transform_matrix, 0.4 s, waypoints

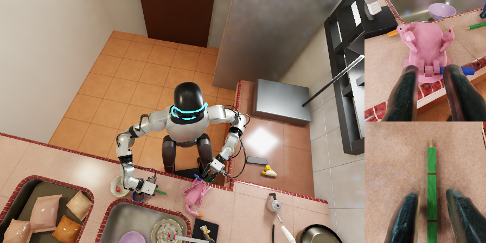R 276 -202 118, 27 59 -76, 91 -42 -1, 24. L 254 74 181, 63 -65 -42, -72 -70 0, 24. Camera 371 -66 1127, -43 5 -90, 12 99 0
right matrix: 0.325 0.906 0.272 0.276 0.686 -0.424 0.592 -0.202 0.651 -0.006 -0.759 0.118; gripper: 0.024
left matrix: 0.292 -0.716 0.634 0.254 -0.298 -0.698 -0.652 0.074 0.909 0.001 -0.417 0.181; gripper: 0.024

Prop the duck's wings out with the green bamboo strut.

right matrix: 0.323 0.908 0.267 0.277 0.693 -0.419 0.586 -0.199 0.644 -0.004 -0.765 0.111; gripper: 0.000
left matrix: 0.292 -0.717 0.633 0.254 -0.298 -0.698 -0.652 0.074 0.909 0.002 -0.417 0.181; gripper: 0.025
